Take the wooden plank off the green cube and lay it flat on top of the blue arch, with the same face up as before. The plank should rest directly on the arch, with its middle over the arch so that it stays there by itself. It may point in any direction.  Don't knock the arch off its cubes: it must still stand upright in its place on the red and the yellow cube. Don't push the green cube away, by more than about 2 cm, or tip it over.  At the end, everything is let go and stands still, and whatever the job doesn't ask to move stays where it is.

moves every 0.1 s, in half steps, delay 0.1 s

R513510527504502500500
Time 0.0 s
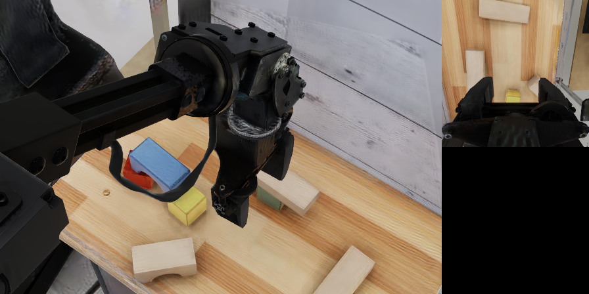C558 R507633321501600491440493420056

R529520552506504500500
R528518545506504500500
R522528541504504500500
R522534543504504500500
R520536541504504500500
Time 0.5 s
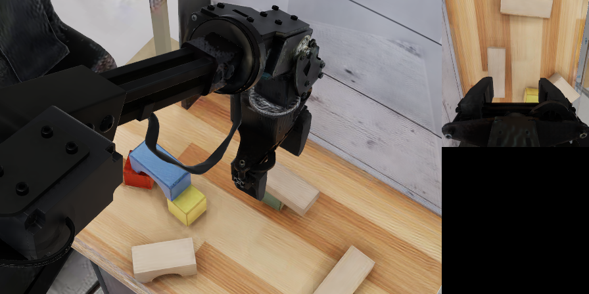C558 R512636330501600496438497422056

R514528531
R511526521504502500500
R509526516
R507526510502502500500
R507522510
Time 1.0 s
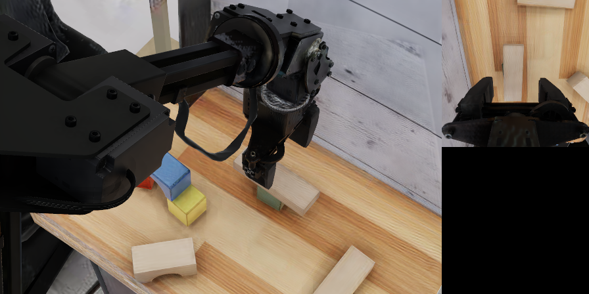C558 R514642336500600499436500423056

R506520508502502500500
R508520508
R508518508502502500500
R508520508
R506514504
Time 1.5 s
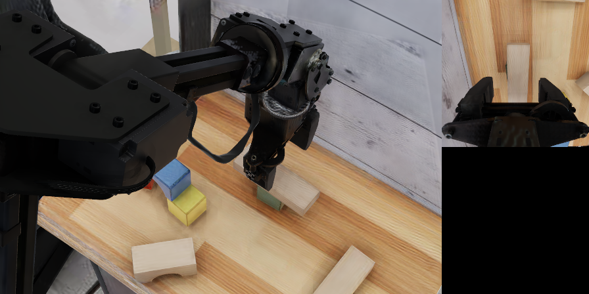C558 R515646337500600501435501424056

R506508502
R506504502
R506504502
R506504502
R506504502
R504504502
hold
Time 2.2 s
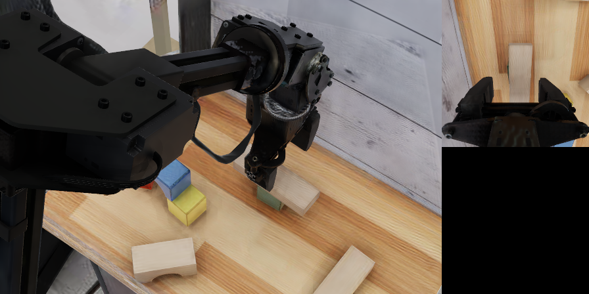C558 R515647338500600501435501424056

hold
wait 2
R498512496
R496518492498502502500
R493520488
R495516490
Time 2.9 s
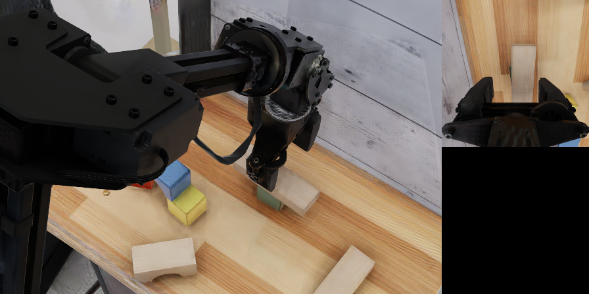C558 R515648338500600502435502424056

R494514492
R494516494
R494518492498498502500
R494520492
R494514492
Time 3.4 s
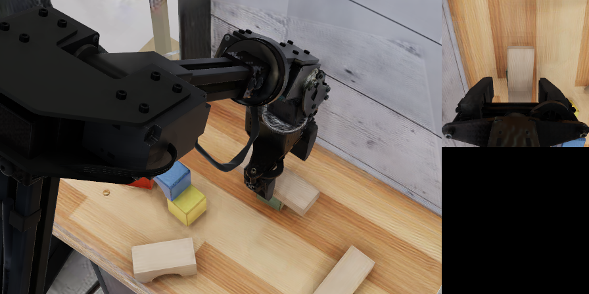C558 R515651337500600502435501424056

R496508494498500502460
R496504496498500502460
R498502496498500502460
R498502496498500502473
R498502496498500502473
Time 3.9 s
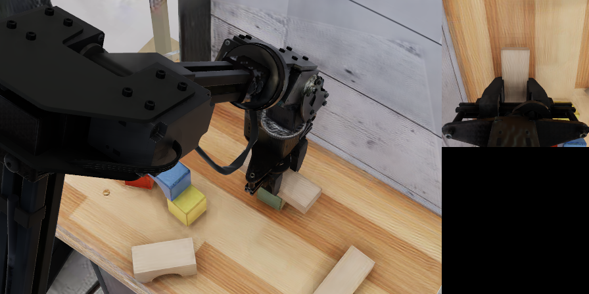C558 R515653337500600501435501424028

R498502496498500502473
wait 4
R494480500
R486460499
R460444502
R440436507
R423448512502496496490
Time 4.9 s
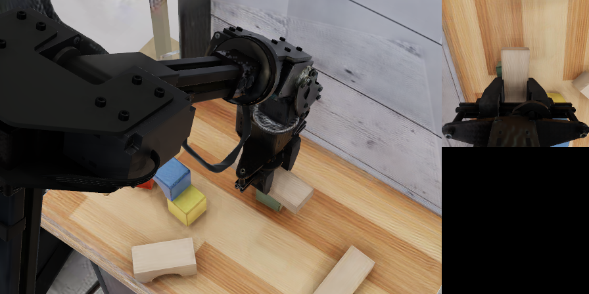C558 R510647335498600499433498426028

R421464512502494496490
R438476505502494498490
R442484505
R442488505
R444490505
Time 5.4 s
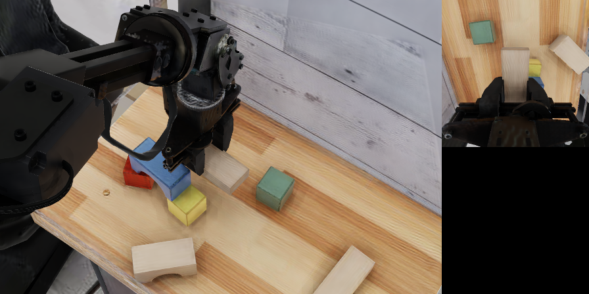C558 R493642337498600499434498425028

R458492504
R470498504
R474504505
R476506505
R482502503
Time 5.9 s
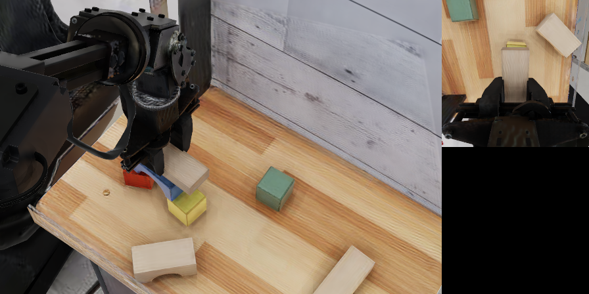C558 R485643337498600499435498424028

R490506501
R494510502
R496510502
R496512502
R496512502
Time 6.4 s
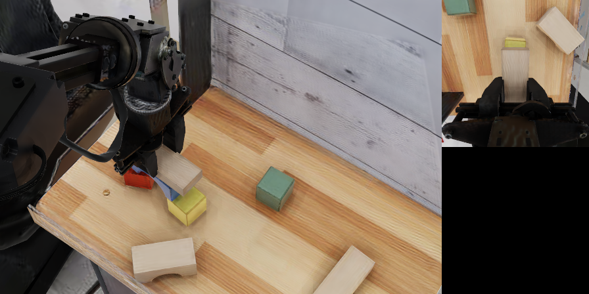C558 R484644337499600500435499424028

R496508500
R496502502
R496502500
R496500500
R496500502
R496502500
R496502500
R496500500
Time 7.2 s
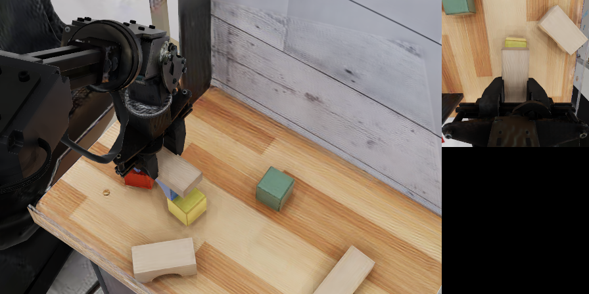C558 R484645338499600501435500424028

hold
R498500500498500500515
R498500500498500500515
R498500500500500500512
hold
R504498500
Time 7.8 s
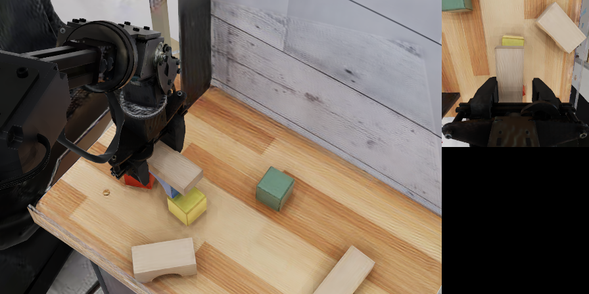C558 R483646337499600500435499424041

R504498502
R504498502
R502478502500500500515
R502458502500500500515
R502436498500500500508
R504412506
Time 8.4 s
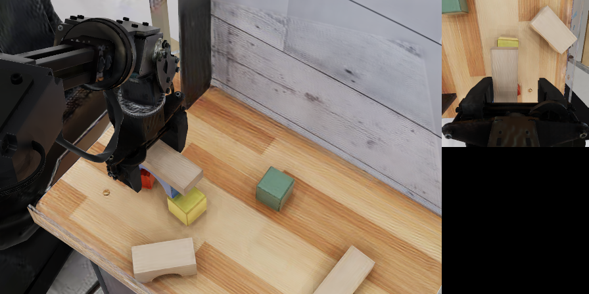C558 R483641336497600497435496424055

R504440506
R502476504
R502494498
R502496498
R502496500
R502496498
hold
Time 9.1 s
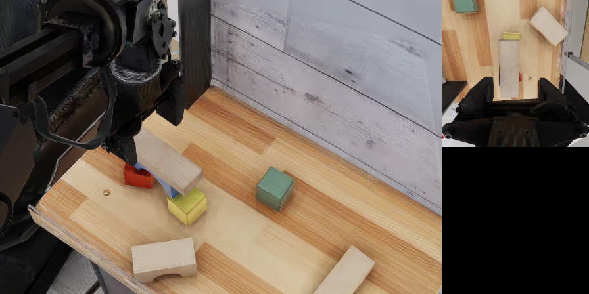C558 R483634337498600499435498424055

hold
hold
hold
hold
hold
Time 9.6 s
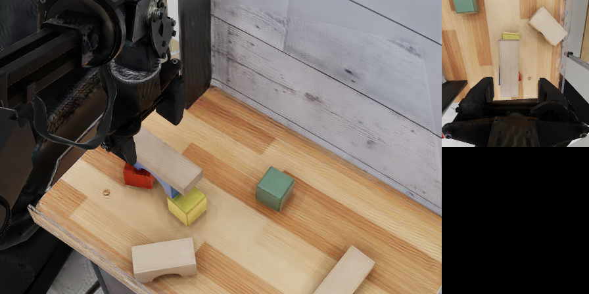C558 R483634337498600499435498424055

hold
hold
hold
hold
hold
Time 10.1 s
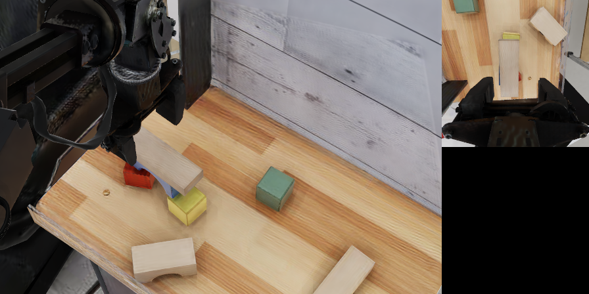C558 R483633337498600500435498424055

hold
hold
hold
hold
hold
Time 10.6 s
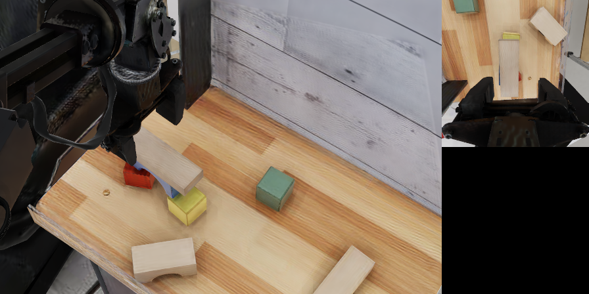C558 R483633337498600500435498424055

done
